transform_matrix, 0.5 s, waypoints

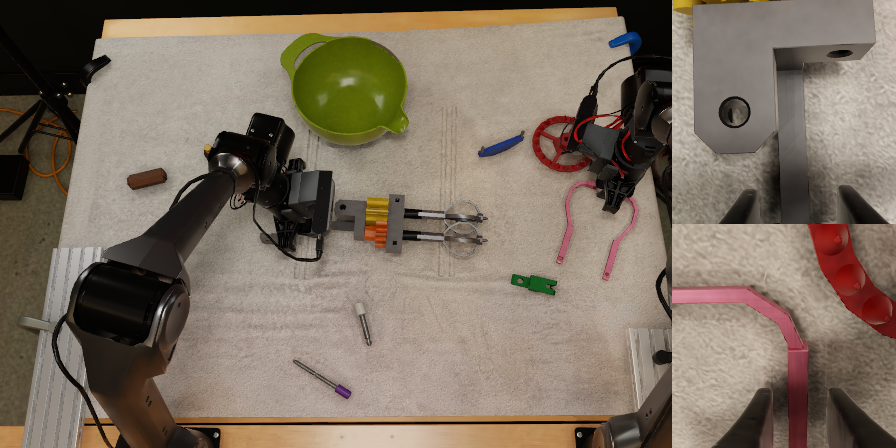R 400 -343 15, 2 0 -100, 92 -38 2, 22. L 348 114 19, -4 -42 -91, -100 9 0, 31. Camera -33 17 968, 37 6 -93, 0 -100 -7
right matrix: 0.383 0.924 0.019 0.400 0.924 -0.383 -0.005 -0.343 0.003 0.019 -1.000 0.015; gripper: 0.022
left matrix: -0.078 -0.996 -0.041 0.348 -0.905 0.088 -0.416 0.114 0.418 0.004 -0.909 0.019; gripper: 0.031

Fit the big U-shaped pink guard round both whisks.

right matrix: 0.384 0.923 0.017 0.399 0.923 -0.384 -0.005 -0.343 0.002 0.018 -1.000 0.013; gripper: 0.018
left matrix: -0.079 -0.996 -0.038 0.349 -0.905 0.088 -0.417 0.113 0.419 0.001 -0.908 0.019; gripper: 0.028
